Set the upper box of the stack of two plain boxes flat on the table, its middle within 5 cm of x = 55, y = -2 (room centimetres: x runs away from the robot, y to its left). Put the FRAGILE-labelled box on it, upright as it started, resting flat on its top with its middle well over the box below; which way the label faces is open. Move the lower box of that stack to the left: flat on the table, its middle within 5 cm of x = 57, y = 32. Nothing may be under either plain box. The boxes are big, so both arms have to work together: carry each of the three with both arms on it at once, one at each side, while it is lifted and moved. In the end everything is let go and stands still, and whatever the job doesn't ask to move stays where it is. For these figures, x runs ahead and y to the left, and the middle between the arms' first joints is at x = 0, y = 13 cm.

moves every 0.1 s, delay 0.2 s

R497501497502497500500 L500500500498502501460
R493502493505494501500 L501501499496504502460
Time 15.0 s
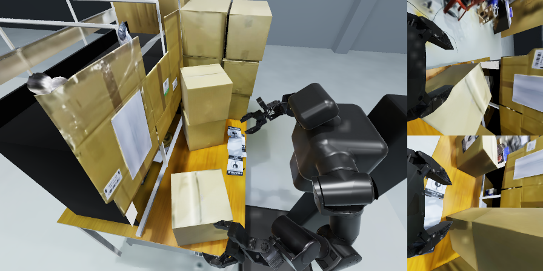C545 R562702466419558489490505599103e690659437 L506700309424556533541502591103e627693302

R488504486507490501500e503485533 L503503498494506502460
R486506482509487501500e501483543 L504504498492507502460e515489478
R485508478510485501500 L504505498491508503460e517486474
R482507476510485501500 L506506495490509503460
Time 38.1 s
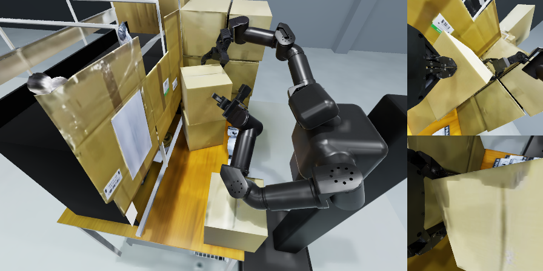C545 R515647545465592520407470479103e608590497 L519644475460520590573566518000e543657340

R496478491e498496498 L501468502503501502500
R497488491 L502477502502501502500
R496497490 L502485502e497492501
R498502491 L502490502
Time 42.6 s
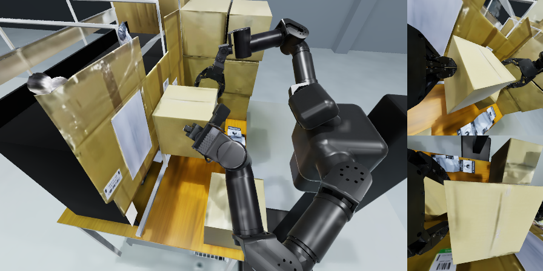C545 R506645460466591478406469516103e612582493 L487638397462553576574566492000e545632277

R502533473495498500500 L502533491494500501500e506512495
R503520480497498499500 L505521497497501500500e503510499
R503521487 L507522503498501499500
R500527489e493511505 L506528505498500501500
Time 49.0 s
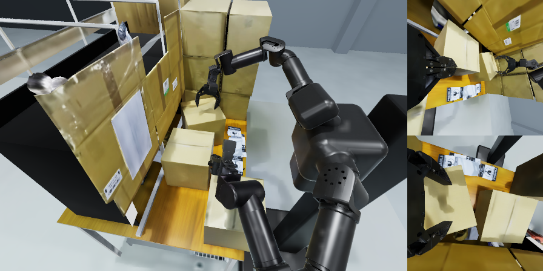C545 R509687493482596477402481498103e601600499 L521678395488557581598517502000e559649267

R502502519502499500500 L517492522500499498500
R503501522503498501500 L517496526498497499500
R503501527503498501500e501510503 L524494534498499498500e478521547
R502501519 L516494525e485515535
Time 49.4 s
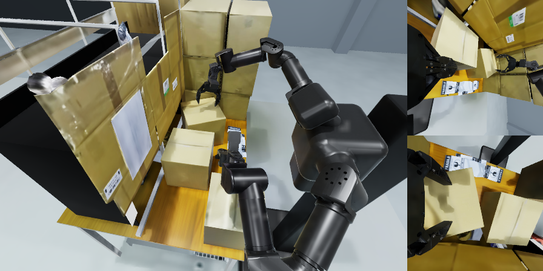C545 R511687503482596480402480495103e601603499 L530677405488561579599512506000e552654278

R501501517502499501500 L512495528501500501500
R503501519504498502500 L511502530498497503500
R504501523505499502500 L518502537498498503500
R503501516503500501500 L514499528499500503500e486496530
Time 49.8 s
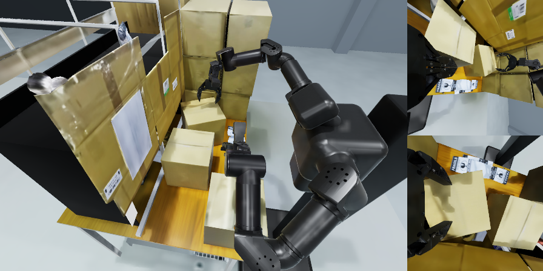C545 R512688510481597482402480492103e601605500 L534677414484562577599513509000e547658291

R501500516504499501500 L510502528499500504500e487491525
R502501520505498501500 L502506531498498507500
R503501522506499501500 L509508537498499507500
R502501515504500501500 L508505527498499504500
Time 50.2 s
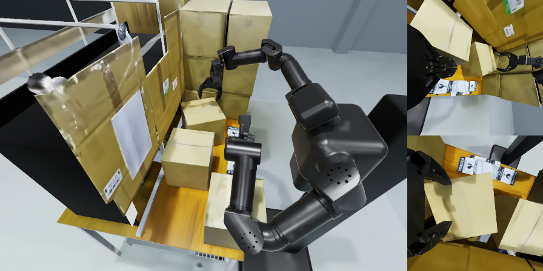C545 R513688517480597487403479489103e601606500 L538679426479562575597520511000e542659305

R501501514504499501500 L506507527499499505500e493491524
R501501519506498501500 L500510531500498507500e493490525
R501502521507499500500 L501514534498499508500
R500501514504499500500 L502509524499499506500
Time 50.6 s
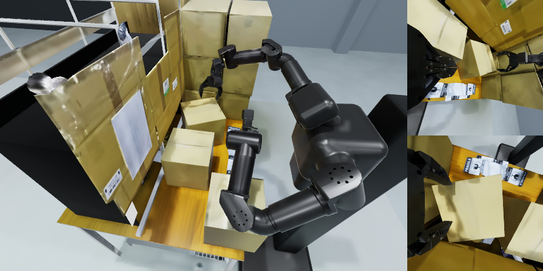C545 R514689524479598494403478487103e601606500 L539682437471561574595528514000e540659317

R499502514505499500500 L501510525501499505500
R498504519506498500500 L495514529502498506500e501499519
R497504520507498500500 L498520532501499506500e503500522
R498504515505499500500 L498513521500500505500
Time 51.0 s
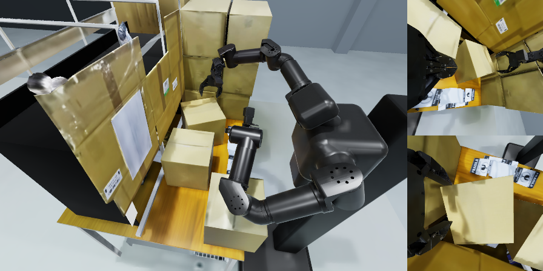C545 R514690532479598502404479483103e599606500 L537687450463557573591537518000e541659327

R496504514505498500500 L496515520502500503500
R495506519507498499500 L489518524505499504500
R493506520507498499500 L491525524505499503500
R495504513505498499500 L496519516503500501500
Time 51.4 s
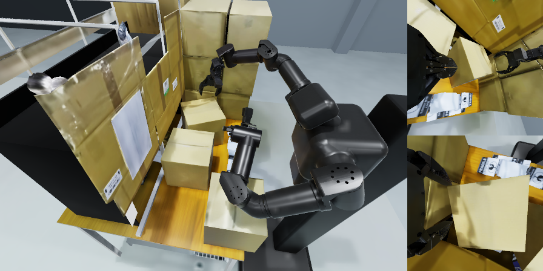C545 R513692538479597509404481480103e595607498 L534692458459551575589541520000e542660331

R495505512505498499500 L495517511503501500500
R494505511504498499500 L492513511505500500500
R494505510504498499500 L492516508504500500500
R495504509503499499500 L494514506
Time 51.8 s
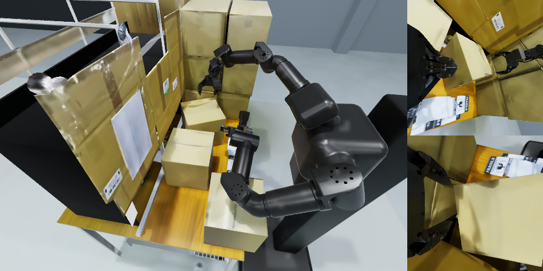C545 R511694543480597514404484476103e589610496 L531698464459545579588541523000e544663332

R496503507502499499500 L495512504502500500500
R496502504 L496507504
R497503503502499500500 L498508502502500499500
R497502503 L497505503
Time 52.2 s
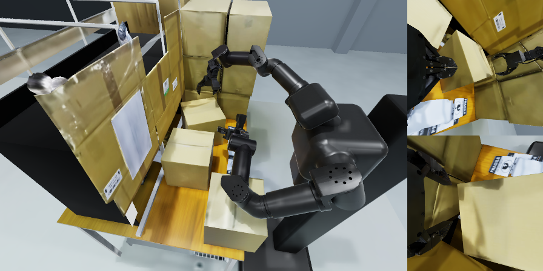C545 R509695546481597517404486475103e584614494 L529702467459543581588540524000e545665332

R497501502 L497507502501500500500
R496501503501499499500 L497505502502500500500
R496502503 L499506502
R497504503502499499500e493509495 L498507501501500499500
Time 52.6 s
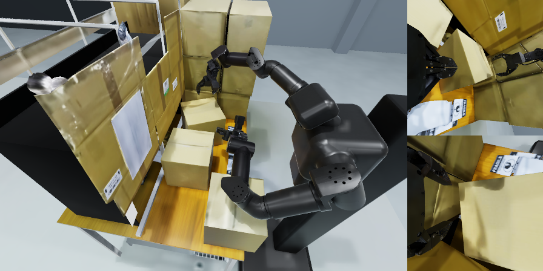C545 R508696548481596519405486473103e581617492 L528703468459540582589539525000e546666331

R500503502e500500500 L499504501
R496500497e502496501 L499502500
R498499499e502494501
Re502494501
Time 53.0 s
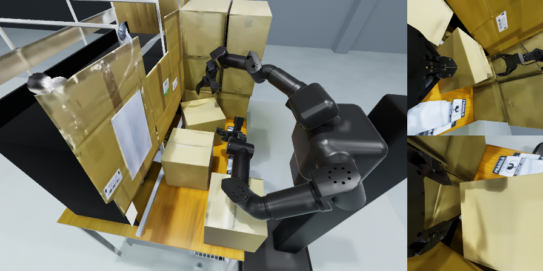C545 R508697548482596520405488472103e579621490 L527704468460540582589538525000e546666331

Re502493501
Re502493501
Re502493501
Re502492501
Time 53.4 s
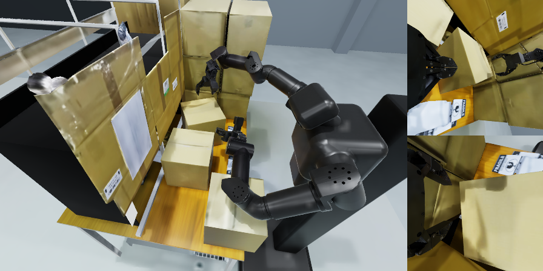C545 R508696548481596520405487472103e579622490 L527704468460540582589538526000e546666332

R499511500 L499501504
R498521501500501501500 L497502508
R498530500 L497502512
R498532500 L497502513
R500524494 L498501512
R502515489 L498500509
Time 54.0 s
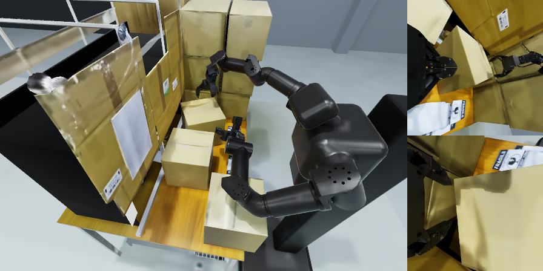C545 R507706549480596521405486473103e579624490 L525706472459540582589538526000e547666334

R501506488 L499499506
R502501490 L500499504
R501497483 L500498504
R501498482 L500498503
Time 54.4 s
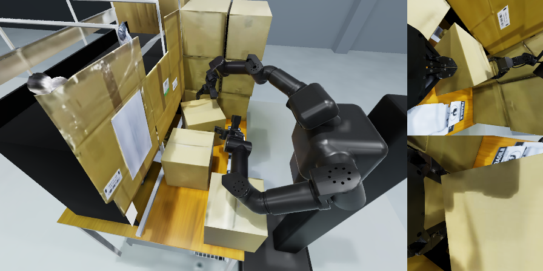C545 R509711546481596521404487474103e584622494 L525706474459540582589538526000e547666337

R502499482 L500498502
R502497482 L501494502
R501495479497498500500 L502490503
R502487479497497500500 L504478503
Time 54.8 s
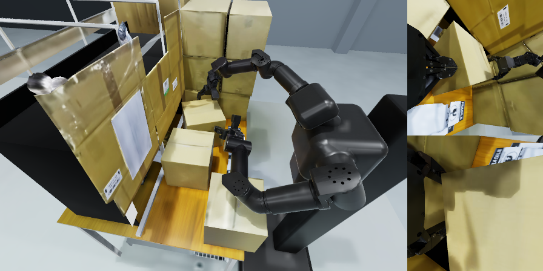C545 R511709544481595523404487476103e592616498 L525706474459540582589538525000e547666337

R502479481497496500500 L507465503
R501480484497497500500 L506460505504501501500
R500485486498497501500 L503462507505501502500e498496501
R498494485498497501500 L501474506503501502500e500499502
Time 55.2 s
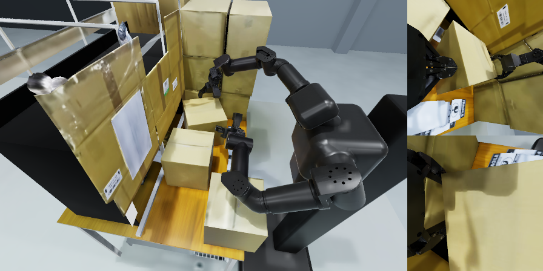C545 R513702542482596522404487476102e597614500 L527701473460543581589537524000e546664337

R497499485498497500500 L501480507504500501500
R497502485498497499500 L501484507504500501500
R497503486498497499500 L502484507504500501500
R497503486497497499500 L501484507504500501500
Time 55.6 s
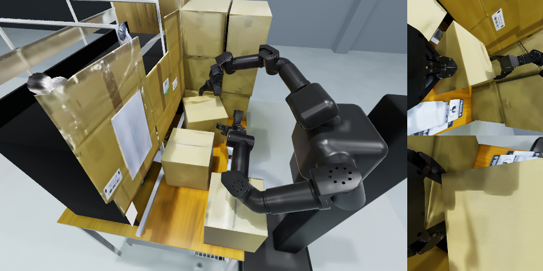C545 R513700542481595523404486476102e599613501 L527699473460543581589538524000e546664337

R497503486497496499500 L501484507504500501500
R497503486498496500500 L501484507504501501500
R497502486498497500500 L501484507503501501500
R497503485498497500500 L500484507503500501500
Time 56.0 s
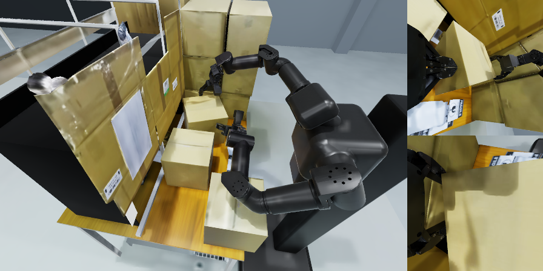C545 R513700542481596522404486476102e599613501 L527698473460542581589538524000e546664337

R497503485498497499500 L500484507503500501500
R497503486498497499500 L500484507504500501500
R497503486497497499500 L500484507504500501500
R497503486497497500500 L500484507504500501500
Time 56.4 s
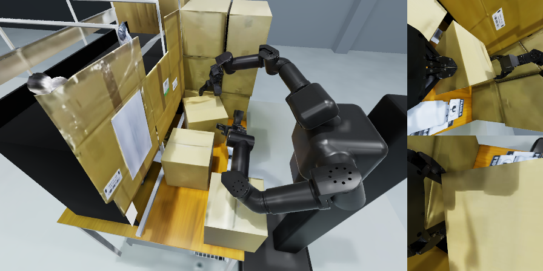C545 R513700542481595523404487476102e599613501 L527699473460543581589538524000e546664337

R497503486498497500500 L500484507504500501500
R497502486498497500500 L500484507504500501500
R497502486498497500500 L500484507504500501500
R497503486497497499500 L501484507504500501500
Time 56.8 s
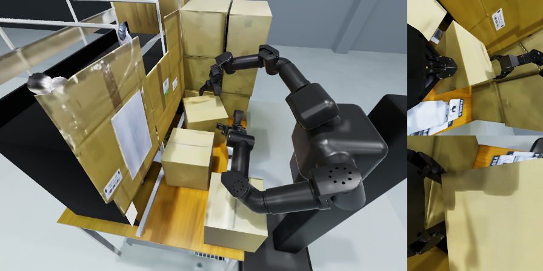C545 R513700542481595523404486476102e599613501 L527699473460543581589538524000e546664337

R497503486497497499500 L501484507504500501500
R497503486498497499500 L501484507504500501500
R497502486498497500500 L501484507504500501500
R497502486498497500500 L501484507504501501500
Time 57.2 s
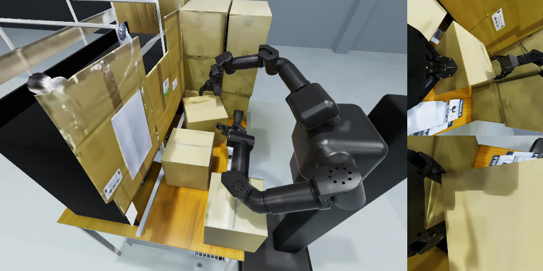C545 R513700542481596522404486476102e599613501 L527698473460543581589538524000e546664337

R497503486498497500500 L501484507504501501500
R497503486498496499500 L501485507503500501500
R497503486498496499500 L501485507503500501500
R497503486498497500500 L501484507504500501500
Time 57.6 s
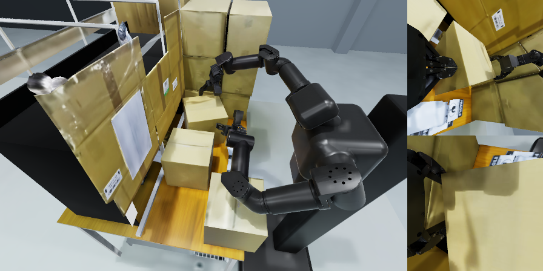C545 R513700542481596523404486476102e599612501 L527699473460543581589538524000e546664337

R497503486498497500500 L500484507504500501500
R497503486497497500500 L500484507504500501500
R496503486497497499500 L500484507504500501500
R497503486497497499500 L500484507504500501500
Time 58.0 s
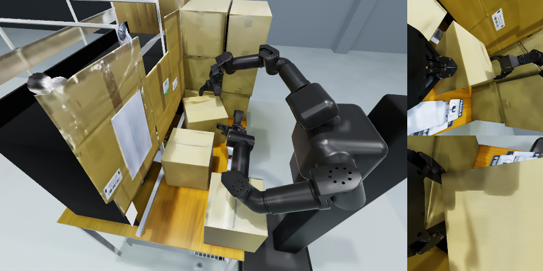C545 R513700542481595523404486476102e599613501 L527699473460543581589538524000e546664337

R496502486498496500500 L500485507504500501500
R497502486498497500500 L501485507504501501500
R497503485498497500500 L501485506503501501500
R497503485498497499500 L501486506503500501500
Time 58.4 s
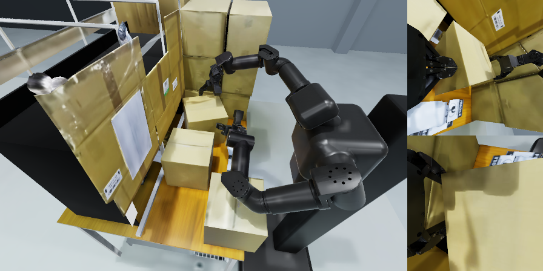C545 R513700542481595523404486476102e599613501 L527698473460542581589538524000e546664337

R497503485497496499500 L501485507503500501500
R497503486497497499500 L501485507503500501500
R497503486498497500500 L501485507504500501500
R496503486498497500500 L500484507504500501500
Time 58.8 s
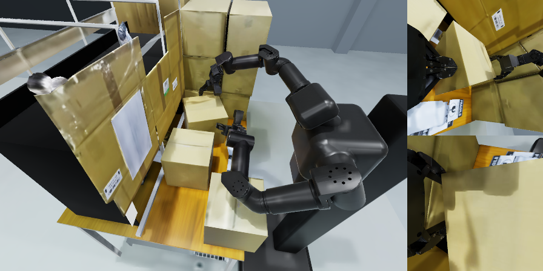C545 R513700542481596522404487476102e599612501 L527699473460543581589538524000e546664337

R497503485498497500500 L501484507504500501500
R497503485497497500500 L500485506503500501500
R497503485497496499500 L501485507503501501500
R497503485497496499500 L501485507504501501500
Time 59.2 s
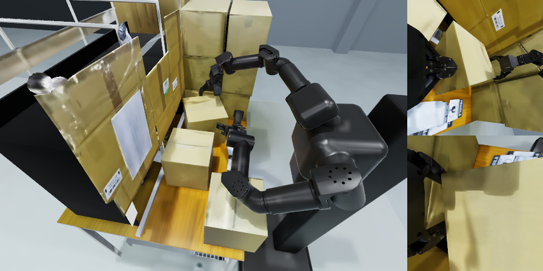C545 R513700542481596522404486476102e599613501 L527699473460543581589538524000e546664337

R496502486498497500500 L500484507504500501500
R497503485498497500500 L500485506503500501500
R497503485498497500500 L500485506503500501500
R497503486498497499500 L501484507504500501500
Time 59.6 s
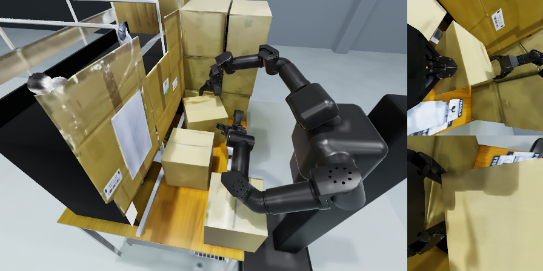C545 R513700542481596522404486476102e599612501 L527699473460543581589538524000e546664337

R497503486497497499500 L501483507504500501500
R497503486497497499500 L501483507504500501500
R497503486498497500500 L501484507504501501500
R497502486498497500500 L501485507504501501500
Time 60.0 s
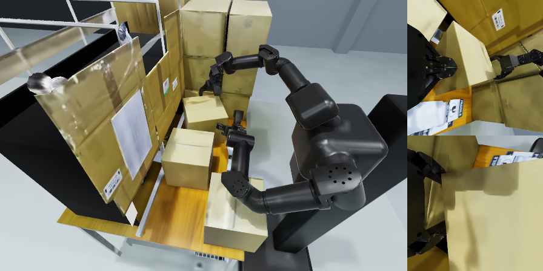C545 R513700542481596522404486476102e599612501 L527698473460543581589538524000e546664337

R497502486498497500500 L501485507504500501500
R497503486498496499500 L501485507503500501500
R497503486497496499500 L501485507503500501500
R497503486497497499500 L501485507503500501500
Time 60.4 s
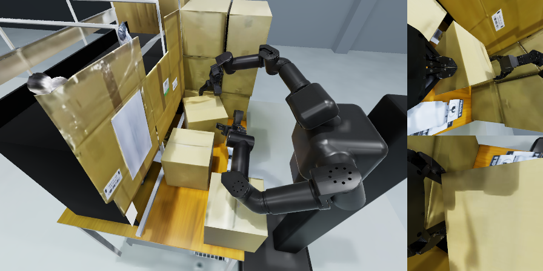C545 R513700542481595523404486476102e599612501 L527698473460542581589538524000e546664337

R497503486498497500500 L500484507504500501500
R497503486498497500500 L500484507504500501500
R497503486498497500500 L500484507504500501500
R497503486498497500500 L500485507503500501500
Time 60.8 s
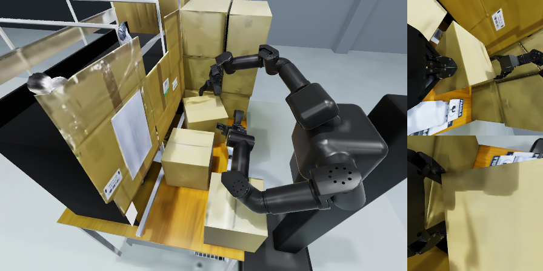C545 R513700542481596522404486476102e599612501 L527698473460542581589538524000e546664337

R497503485498497500500 L500485507503500501500
R497503486497497499500 L500484507504500501500
R497503486497497499500 L500484507504501501500
R497503486498497499500 L501484507504501501500
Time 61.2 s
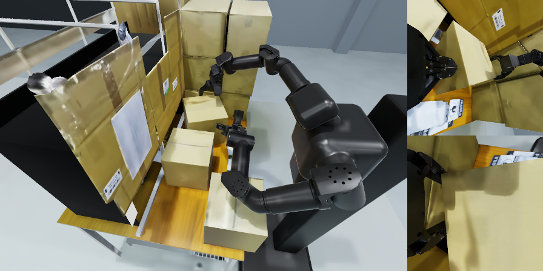C545 R513700542481596522404486476102e600612501 L527699473460543581589538524000e546664337

R497503485498497500500 L500485506504500501500
R496503485498496500500 L500484507503500501500
R497503486497496500500 L501484507503500501500
R497503486498497499500 L501484507504500501500
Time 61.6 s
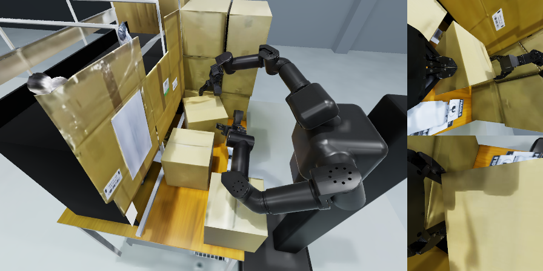C545 R513700542481595523404486476102e599612501 L527699473460543581589538524000e546664337

R497503486498497499500 L500483507504500501500
R496503485498497499500 L500484507504500501500
R496503485497497500500 L501485506504500501500
R497503485497497500500 L501485506504500501500
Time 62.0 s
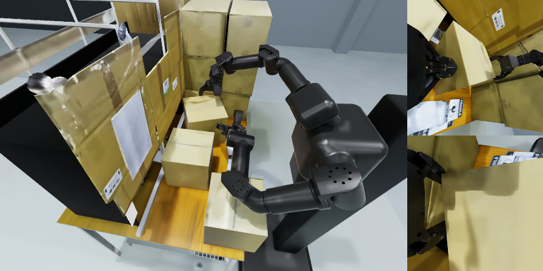C545 R513700542481596523404486476102e599612501 L527698473460543581589538524000e546664337

R497503486497497500500 L501485507504501501500
R497503486498497500500 L501485507503501501500
R497503485498496499500 L501485507503500501500
R496503485498496499500 L501485507503500501500
R497502486497497499500 L501484507504500501500
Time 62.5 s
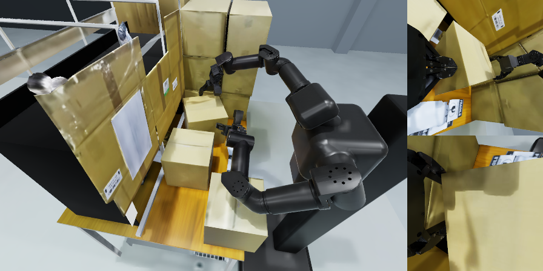C545 R513700542481595523404486476102e599613501 L527698473460543581589538524000e546664337

R497503486497497500500 L501485507504501501500
R497503486498497500500 L501485507504501501500
R497503486498497500500 L501485507503500501500
R497503485498497499500 L501485506503500501500
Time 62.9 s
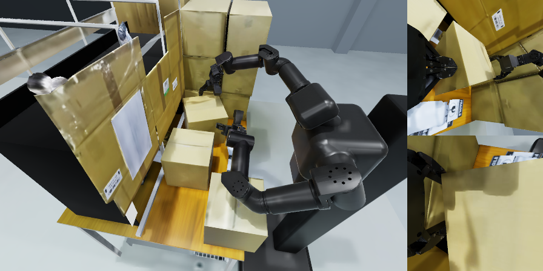C545 R513700542481596523404486476102e599612501 L527698473460542582589538524000e546664337

R497503485497497499500 L501485507503500501500
R498493486496497499500 L500473506504502501500
R500484486496498499500 L500461506505503501500
R500472486495499500500 L497449505506503502500
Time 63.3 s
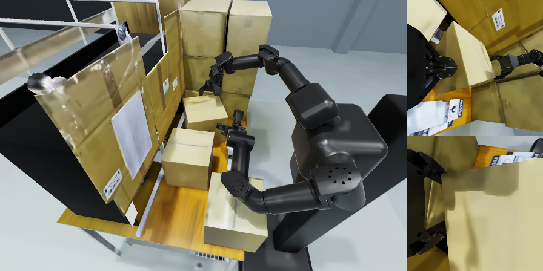C545 R514699542482596522404487476102e600612501 L528698473461543581590537523000e545663336

R500467485494500500500 L497446504506504502500
R500463485494500501500 L496443504506504502500
R500461485494500501500 L496443504505504503500
R501453484494500500500 L496437504505505503500
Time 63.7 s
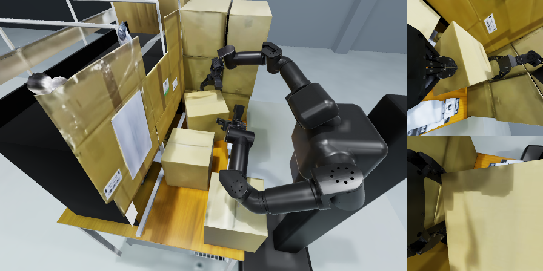C545 R517687542484597518403488481102e602609501 L527684472465540585591537520000e542658335

R502446484493500500500 L496430503505506502500
R501441484493500501500 L495424502505505502500
R501440484493500501500 L494422502504505503500
R500439480493501501500 L492424498504505503500
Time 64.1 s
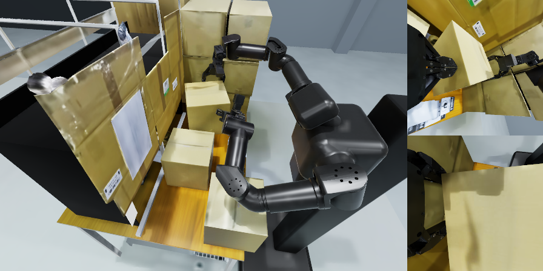C545 R521668540487598512401488488102e604605501 L527664472472540588592536513000e537648334

R500440477493501501500 L491425495503504502500
R495446463493500502500 L487432482502503502500
R492452453492500502500 L484438471501503503500
R489467448493498502500 L484456467500502503500
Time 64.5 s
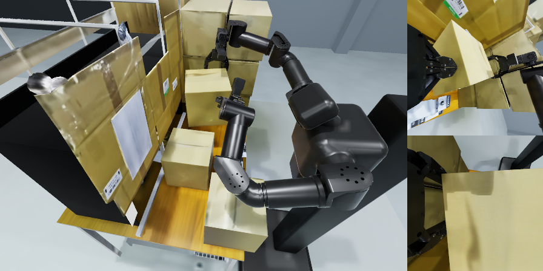C545 R524646535488599504401488497102e604600500 L525642467479541589593536505000e533636330

R488479450494497502500 L486471468500501502500
R490486450494497501500e506486496 L488481468500500501500
R492489463496496501500e503485495 L492485480
R493492464497496500500 L493489480500500502500
